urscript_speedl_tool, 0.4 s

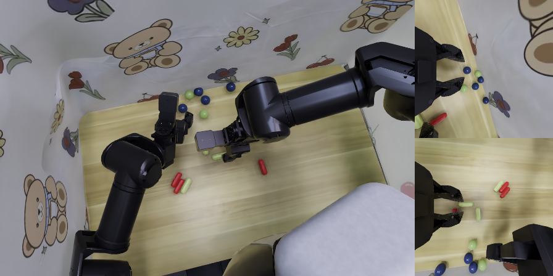R 54 904 160, -22 98 -4, -20 -1 98, 29. L -92 881 284, 8 76 64, 99 0 -12, 47. Camera 956, 0 98 22, 100 0 0

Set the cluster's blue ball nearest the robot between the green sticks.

speedl(in_tool([-0.050, 0.085, -0.049, -0.14, 0.33, 0.49]), a=5) # right
rq_move(134) # right
speedl(in_tool([0.034, 0.094, 0.042, 0.00, 0.00, 0.00]), a=5) # left
rq_move(123) # left
